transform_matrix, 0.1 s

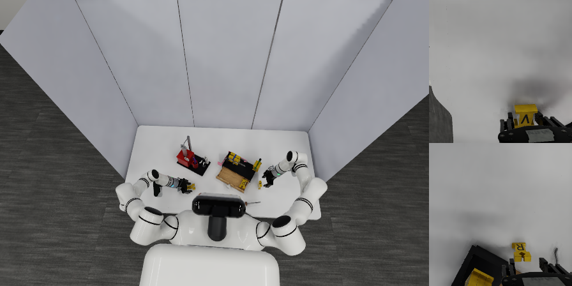R 365 -264 100, -3 27 -96, -99 -12 0, 50. L 323 186 17, 14 -51 -85, 96 27 0, 44. Camera -151 -2 1458, 48 3 -88, 7 -100 0
right matrix: 0.118 -0.993 -0.032 0.365 -0.954 -0.122 0.274 -0.264 -0.276 -0.002 -0.961 0.100; gripper: 0.050
left matrix: -0.235 0.962 0.141 0.323 0.815 0.274 -0.510 0.186 -0.529 -0.005 -0.849 0.017; gripper: 0.044

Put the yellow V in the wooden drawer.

right matrix: 0.115 -0.993 -0.031 0.365 -0.954 -0.119 0.273 -0.264 -0.275 -0.002 -0.961 0.100
left matrix: -0.235 0.962 0.142 0.323 0.816 0.274 -0.509 0.186 -0.529 -0.004 -0.849 0.017; gripper: 0.011
